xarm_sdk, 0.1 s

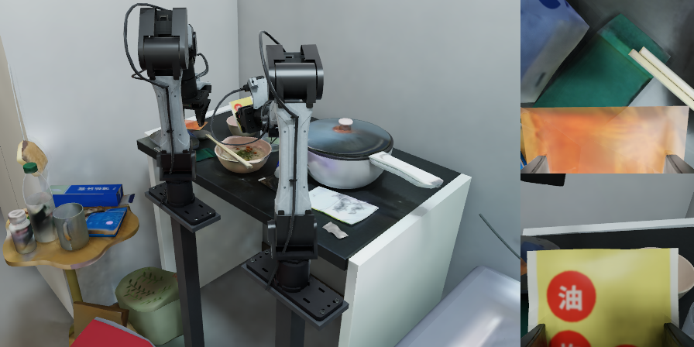R 265 249 159, 19 95 -23, 98 -18 6, 55. L 173 382 118, 14 8 -99, 52 -86 0, 56. Camera -496 -650 628, 58 65 -49, 74 -67 0
right.set_servo_cartesian([265.2, 249.4, 158.7, 166.0, -76.3, 93.0])
right.set_gripper_position(473)
left.set_servo_cartesian([173.3, 382.3, 117.6, 180.0, -9.3, 31.1])
left.set_gripper_position(485)

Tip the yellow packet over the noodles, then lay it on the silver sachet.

right.set_servo_cartesian([255.3, 249.5, 132.2, 181.6, -74.0, 78.5])
right.set_gripper_position(421)
left.set_servo_cartesian([173.3, 382.2, 117.3, 180.0, -9.3, 31.1])
left.set_gripper_position(434)
